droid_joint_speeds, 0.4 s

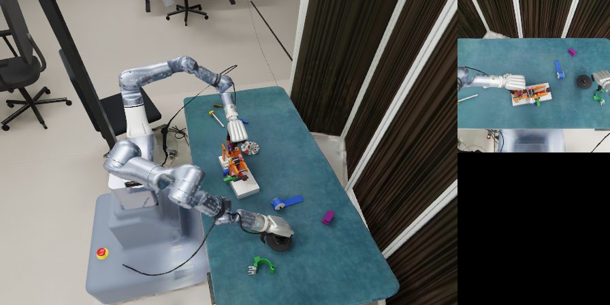R joints 55 -60 -2 -81 -30 26 -35, 471 -405 111, -22 15 -96, 97 12 -20, 59, tips -25 89 118, -39 137 135, -34 77 77, -48 82 64, -65 80 58. L joints -76 -81 6 -43 137 67 -62, 396 66 152, -39 -7 -92, 17 -98 0, 13, tips -6 102 109, 12 112 144, 13 82 71, 32 78 72, 49 80 66. Camera 225 -829 1142, 12 65 -75, 98 -19 -1

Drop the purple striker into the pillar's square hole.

[0.00, 0.00, 0.00, 0.00, 0.00, 0.00, 0.00, 0.40, 0.000, 0.000, 0.000, 0.000, 0.000, 0.000, 0.000, 0.000, 0.000, 0.000, 0.000, 0.000, 0.000, 0.000, 0.000, 0.02, -0.07, 0.01, 0.08, 0.00, 0.01, 0.00, 1.00, 0.000, 0.000, 0.000, 0.000, 0.000, 0.000, 0.000, 0.000, 0.000, 0.000, 0.000, 0.000, 0.000, 0.000, 0.000]
